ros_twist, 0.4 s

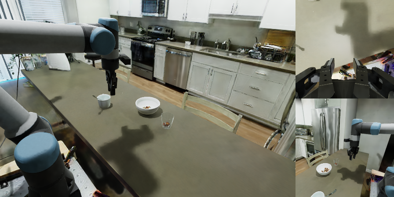R 348 97 277, -3 2 -100, -35 -94 -1, 39. Camera -19 -499 613, 63 61 -48, 71 -70 4

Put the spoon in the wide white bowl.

twist: {linear: {x: 0.042, y: 0.267, z: -0.068}, angular: {x: 0.00, y: 0.01, z: 1.04}}
gripper: {position: 0.038}
